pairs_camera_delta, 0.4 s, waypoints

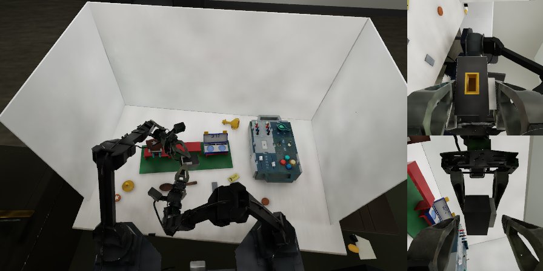R -81 137 920, 15 -86 49, 18 -47 -87, 64. L -69 96 947, 76 62 -19, 17 -47 -87, 51. Camera 1059, 1 -57 -82

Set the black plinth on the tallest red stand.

R: position x=-5 y=+24 z=-12 rotation rx=-0.1 ry=+0.4 rz=-0.2 grip=+1 | L: position x=+0 y=+0 z=+0 rotation rx=-0.1 ry=+0.0 rz=+0.0 grip=-42
